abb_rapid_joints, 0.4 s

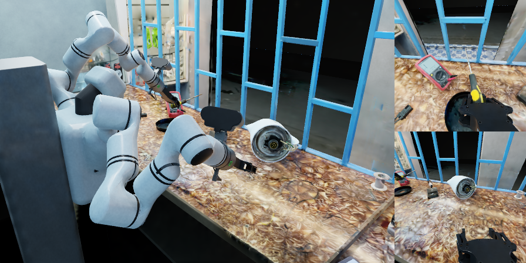R joints -26 81 -20 -103 -72 -101 143, 243 -422 141, 77 29 -57, 36 -93 0, 62. L joints 26 80 77 107 97 -9 53, 490 202 120, 68 14 -72, 15 -99 -6, 29. Camera -335 -907 559, 60 70 -39, 76 -66 0
T_ROB_R: MoveAbsJ [-25.7,81.0,-20.4,-103.1,-71.9,-101.0,142.9], vmax, fine, tool0;
T_ROB_R: g_MoveTo 62.0;
T_ROB_L: MoveAbsJ [26.1,79.8,76.6,107.0,97.4,-9.3,53.0], vmax, fine, tool0;
T_ROB_L: g_MoveTo 28.6;

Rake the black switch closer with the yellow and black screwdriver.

T_ROB_L: MoveAbsJ [23.1,91.9,80.8,103.0,107.6,-16.8,32.8], vmax, fine, tool0;
T_ROB_L: g_MoveTo 0.0;
